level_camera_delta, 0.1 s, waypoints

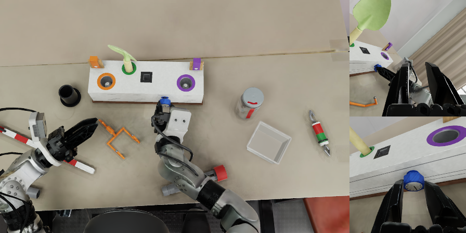R -24 873 294, -10 33 94, 93 37 -3, 27. L -174 730 206, 83 -17 54, 25 -74 -62, 23. Camera 924, 0 96 29, 100 0 0

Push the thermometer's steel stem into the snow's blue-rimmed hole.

R501499509502500500473 L500500500500500500501
